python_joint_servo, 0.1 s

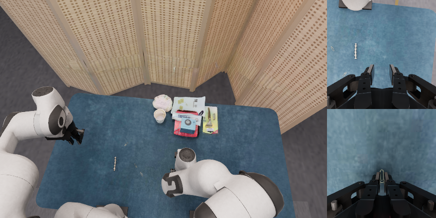R joints 14 1 17 -173 15 167 -29, 236 -116 22, -12 0 -99, 0 -100 0, 7. L joints -12 -23 32 -139 16 103 142, 329 413 273, -26 -3 -96, -8 100 -1, 29. Camera 71 -30 1185, 44 3 -90, 6 -100 0
right.servo_j([0.243, 0.017, 0.293, -3.012, 0.262, 2.918, -0.507])
right.gripper.move(0.007)
left.servo_j([-0.203, -0.410, 0.561, -2.428, 0.273, 1.798, 2.473])
left.gripper.move(0.029)

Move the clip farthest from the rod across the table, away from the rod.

right.servo_j([0.246, 0.003, 0.302, -3.017, 0.276, 2.909, -0.509])
right.gripper.move(0.027)
